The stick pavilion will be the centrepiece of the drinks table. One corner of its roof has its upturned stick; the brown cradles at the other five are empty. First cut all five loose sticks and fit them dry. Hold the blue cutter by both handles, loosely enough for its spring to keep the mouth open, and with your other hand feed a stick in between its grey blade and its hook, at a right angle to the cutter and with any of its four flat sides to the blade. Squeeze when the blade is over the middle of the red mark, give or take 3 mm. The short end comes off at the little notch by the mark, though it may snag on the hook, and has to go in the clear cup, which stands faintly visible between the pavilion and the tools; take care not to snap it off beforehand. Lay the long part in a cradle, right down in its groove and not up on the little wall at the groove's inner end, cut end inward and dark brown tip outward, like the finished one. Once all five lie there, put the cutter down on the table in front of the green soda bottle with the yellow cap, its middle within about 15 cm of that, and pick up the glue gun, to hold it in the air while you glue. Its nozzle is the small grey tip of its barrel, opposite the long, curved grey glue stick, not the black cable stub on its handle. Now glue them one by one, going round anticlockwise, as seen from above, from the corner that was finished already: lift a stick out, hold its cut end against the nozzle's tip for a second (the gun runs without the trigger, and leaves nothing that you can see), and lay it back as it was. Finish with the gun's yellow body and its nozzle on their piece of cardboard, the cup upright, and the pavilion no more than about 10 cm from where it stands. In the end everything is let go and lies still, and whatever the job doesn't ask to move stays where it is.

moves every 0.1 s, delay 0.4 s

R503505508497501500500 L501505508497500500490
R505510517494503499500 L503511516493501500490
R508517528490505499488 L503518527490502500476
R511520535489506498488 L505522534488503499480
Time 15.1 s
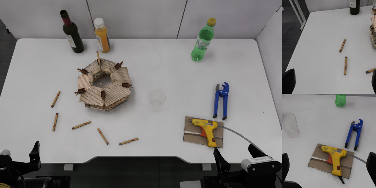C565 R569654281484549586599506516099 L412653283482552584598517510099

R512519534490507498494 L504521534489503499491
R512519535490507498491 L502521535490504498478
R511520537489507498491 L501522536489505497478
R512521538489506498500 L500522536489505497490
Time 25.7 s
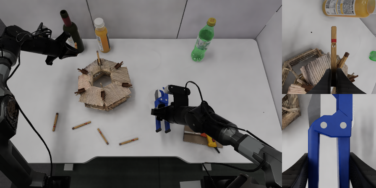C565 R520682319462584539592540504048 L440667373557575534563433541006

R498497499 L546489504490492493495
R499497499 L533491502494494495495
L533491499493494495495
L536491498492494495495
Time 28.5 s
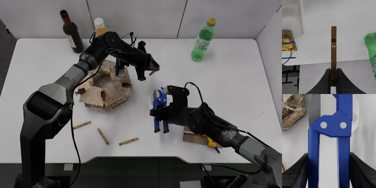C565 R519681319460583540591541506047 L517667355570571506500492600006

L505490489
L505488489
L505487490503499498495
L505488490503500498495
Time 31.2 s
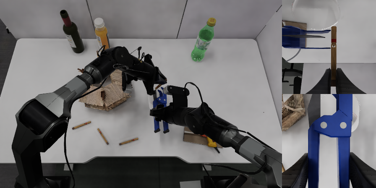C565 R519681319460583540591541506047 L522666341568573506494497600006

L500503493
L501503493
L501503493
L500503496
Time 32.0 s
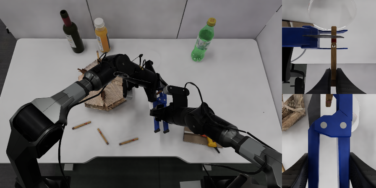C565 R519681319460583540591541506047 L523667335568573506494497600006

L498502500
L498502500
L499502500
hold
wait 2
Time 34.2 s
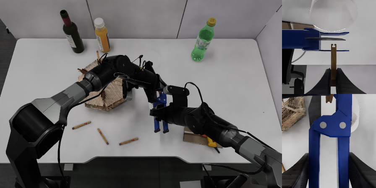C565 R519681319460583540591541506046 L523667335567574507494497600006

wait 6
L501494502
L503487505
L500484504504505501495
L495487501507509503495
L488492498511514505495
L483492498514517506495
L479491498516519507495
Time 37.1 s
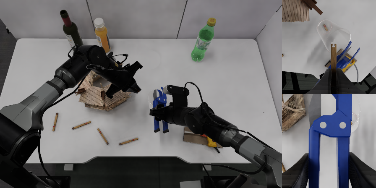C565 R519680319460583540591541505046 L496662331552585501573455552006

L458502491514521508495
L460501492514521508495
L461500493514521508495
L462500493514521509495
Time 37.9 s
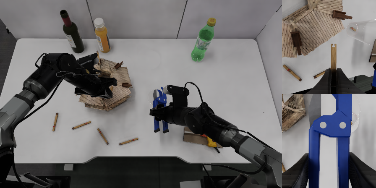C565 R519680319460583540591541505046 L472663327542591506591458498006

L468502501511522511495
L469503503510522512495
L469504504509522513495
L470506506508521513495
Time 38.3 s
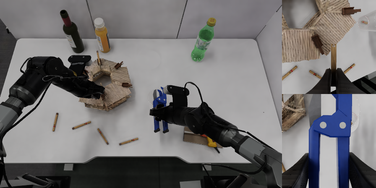C565 R519680319460583540591541505046 L462662326536593511590468471006

L470506508507521513495
L471508510506522514495
L472510512505522514495
L472514514503522514495
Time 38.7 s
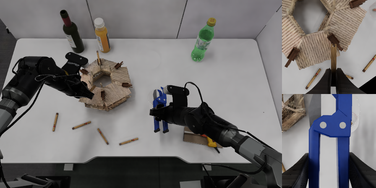C565 R519680319460583540591541505046 L454663329529595515583483446006

L473516516501521514495
L480512512501515510495
L483512510500512508495
L485512509500510507495
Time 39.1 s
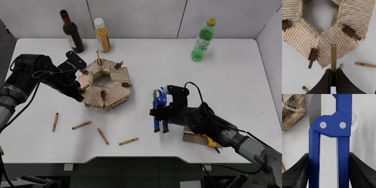C565 R519680319460583540591541505046 L447665332520597516568498427006

L486511509500508506495
L488511508500506505495
L490511506500503504495
L491511505500502503495
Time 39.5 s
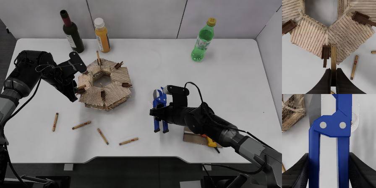C565 R519680319460583540591541505046 L442669335513598513553504416006

L492508503
L492510501
L493512499
L492513499
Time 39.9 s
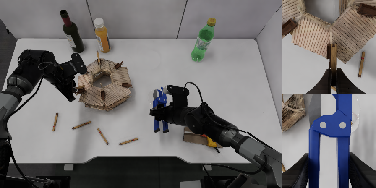C565 R519680319460583540591541505046 L440671337511599513547506412006

L493512499
L493508500
L494506500
L494505499
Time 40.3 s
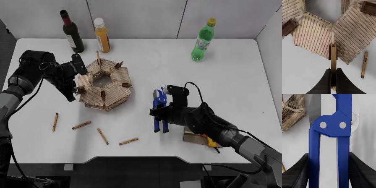C565 R519680319460583540591541505046 L439673338511599513546507412006

L494505499
L494505499
L495504500
L497503500
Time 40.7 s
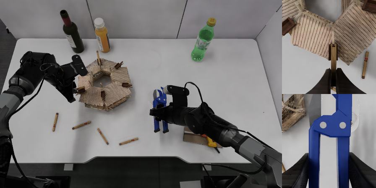C565 R519681319460583540591541505046 L439675338510599513546507412006

L498501500
hold
hold
hold
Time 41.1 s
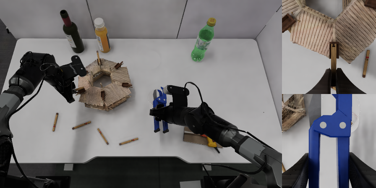C565 R519681319460583540591541505046 L438676338509599512547507412006

hold
L500500498500499500495
L499501497500498500495
L499503497
L499503498
L499503499
L499503500
L499502500
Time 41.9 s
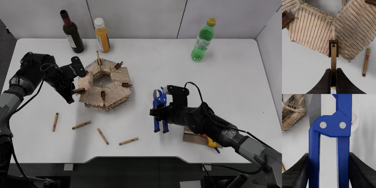C565 R519681319460583540591541505046 L437677337509599511547506412006

L500501500
L501500500
L502500500
L502499501
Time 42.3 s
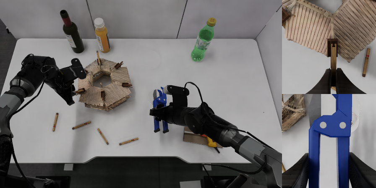C565 R519681319460583540591541505046 L437678337509599512547506412006

L503499501
L503499501
L502499501
hold
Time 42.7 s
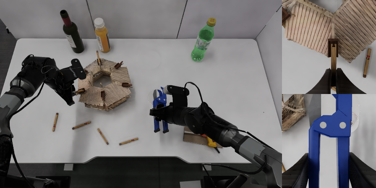C565 R519681319460583540591541505046 L437679337509599512547507412006

L502499501
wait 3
L502500501
L503500502
L502500502
L501500501
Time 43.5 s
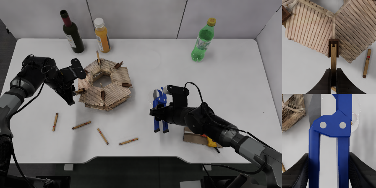C565 R519681319460583540591541505046 L437679337509599512549506413006

hold
hold
R501500500499499501500 L501499500501500500516
R502499500497499502500 L501499500501500500516
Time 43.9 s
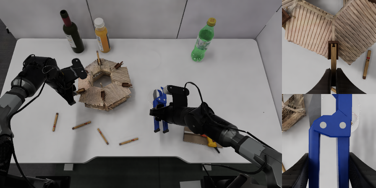C565 R519681319460583540591541505046 L437679337509599512548507413006

R502499499496498503500 L500499500500500500511
R502498500495499504500 L499498500
R502499500497499503500 L501490498500501499500
L502482497499501498500
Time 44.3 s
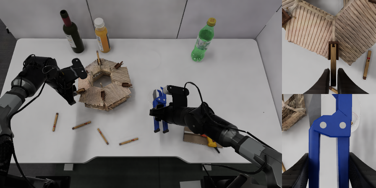C565 R519680318460583539591542506046 L438679337509599513548507413015

L491483487498505495507
L479488477497509491507
L480494479497509492500
L478506478498508494505
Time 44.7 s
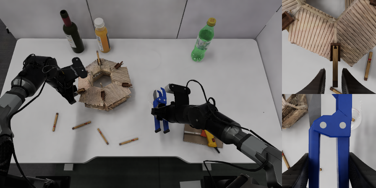C565 R519680318456583535589545505046 L438678338509599514548508413021

L476514478499506495505
L471519476500506496500
L479514484501504497500
L493520487502504497506
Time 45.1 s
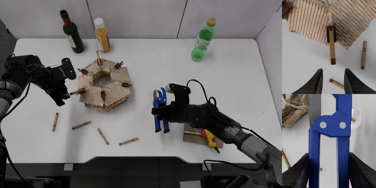C565 R519680318456583535589546505046 L432675334516598511542503409028

L504527486502504497506
L509535484502505496500
L515533483502504496500
L519527484501502496500
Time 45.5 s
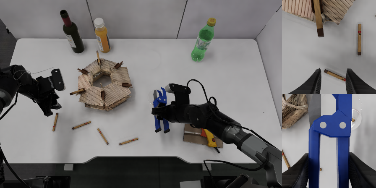C565 R519680318456583535589546505046 L424680327520598508536500407033

L520522486500500496500
L520518488500499497500
L516514490
L509512490500498498500
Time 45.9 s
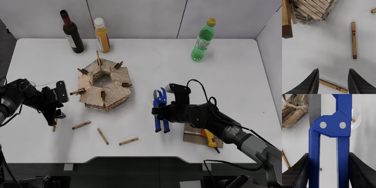C565 R519680318456583535589546505046 L427691322523597509532501405037

L505510489499497499500
L503509489499496499500
L502507490500496499500
L502506491500496499500
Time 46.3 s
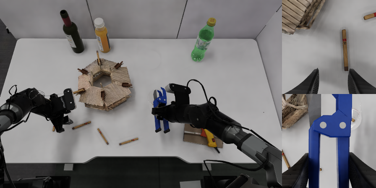C565 R519680318456583535589546505046 L432696318525596509532501405037

L502505492500497499500
L502505492500497499500
L502504493
L502502495
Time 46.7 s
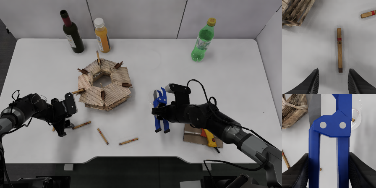C565 R519680318456583535589546505046 L432699315525596509534500406037

L502500497
L502500497
L502500497
L502500498
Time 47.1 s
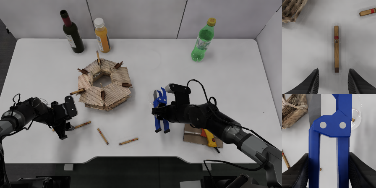C565 R519680318456583535589546505046 L432701314525596510537500407037

hold
hold
hold
L500508498500499500492
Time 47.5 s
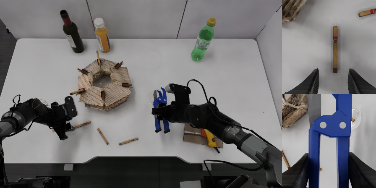C565 R519680318456583535589546505046 L433701313525596510538500407037

L500514498500499500492
L501517498
L501518498499499500494
L501516499499499500494
L501514499
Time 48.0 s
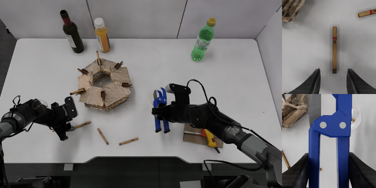C565 R519680318456583535589546505046 L433702313525596511538501408032

L501512499
L501511499
L502511499
L502510499
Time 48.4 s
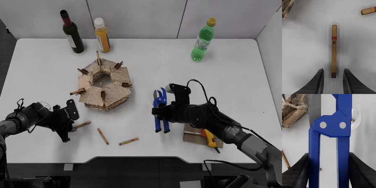C565 R519680318456583535589546505046 L433707313525596512539501408025

L501508499
L500506498
L500504497
L500503497
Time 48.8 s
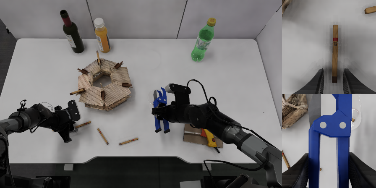C565 R519680318456583535589546505046 L434709313525596513540502408024

L500503498
L500503498
L500503498
L500502499
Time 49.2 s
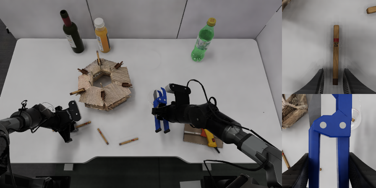C565 R519680318456583535589546505046 L434710313525596513540502408024

hold
hold
hold
L500500500500500500476
L500500500500500500476
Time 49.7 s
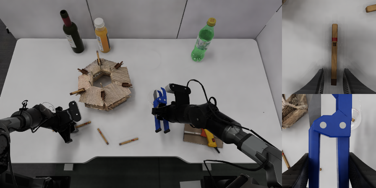C565 R519680318456583535589546505046 L434711313525596512540501408024

L500500501500500500491
L499500501500500501495
L499500501500500501495
L499500501500500500495
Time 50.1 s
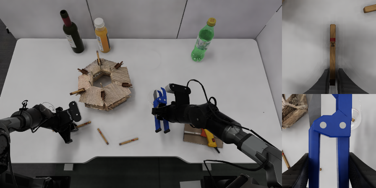C565 R519680318456583535589546505046 L434711312526596511539500408008

L498492501
L497484501500499500495
L494480502500493499495
L492478502499488497495
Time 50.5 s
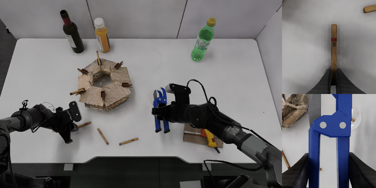C565 R519680318456583535589546505046 L434711312525596511540500408006

L489478502499481496495
L488477503498478495495
L488476502498476494495
L488475502498475494495
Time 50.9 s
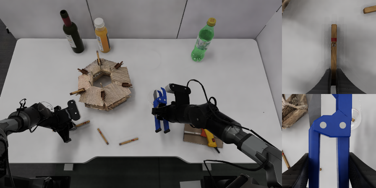C565 R519680318456583535589546505046 L433708312525596511542500409006

L489475502498475494495
L489475502498475494495
L490475503498475494495
L491475503498475493495
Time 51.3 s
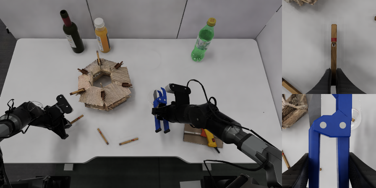C565 R519680318456583535589546505046 L429702313526595515563495422006

L493474503498475493495
L495473504498475493495
L498472506498475493495
L499471507498475493495
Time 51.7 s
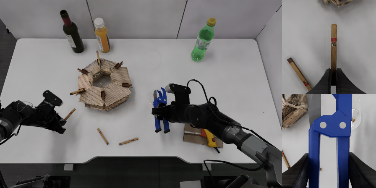C565 R519680318456583535589546505046 L425695314527594521582489443006

L503469509497475492495
L506468511497475491495
L515465516497476490495
L523462521496477490495
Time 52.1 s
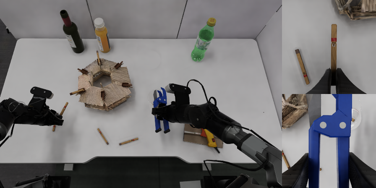C565 R519680318456583535589546505046 L424688315527593526593481468006

L529465522496481490495
L531469521496485491495
L532475520496488491495
L523482514497491494495
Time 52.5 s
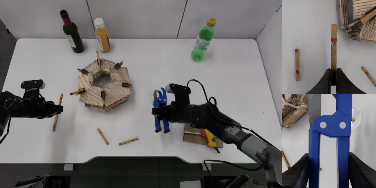C565 R519680318456583535589546505046 L427678320528591530596471496006

L525484513497493494495
L529485514496494493495
L535483516496494492495
L527486512497495494495
